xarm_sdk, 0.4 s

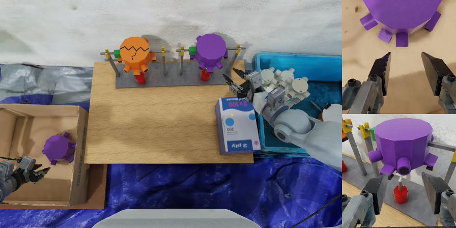R 539 -205 375, 78 48 -39, 52 -85 -1, 45. L 217 560 141, 36 -12 -93, -32 -95 0, 39. Camera 143 1 1184, 28 1 -96, 0 -100 -2
right.set_servo_cartesian([538.5, -204.7, 374.7, -179.1, -66.8, 30.7])
right.set_gripper_position(374)
left.set_servo_cartesian([217.3, 560.3, 140.8, 179.8, -22.1, -18.4])
left.set_gripper_position(328)

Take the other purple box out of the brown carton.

right.set_servo_cartesian([538.7, -204.8, 374.9, -179.2, -66.8, 30.8])
right.set_gripper_position(380)
left.set_servo_cartesian([220.4, 562.9, 135.7, 179.9, -22.0, -18.5])
left.set_gripper_position(321)
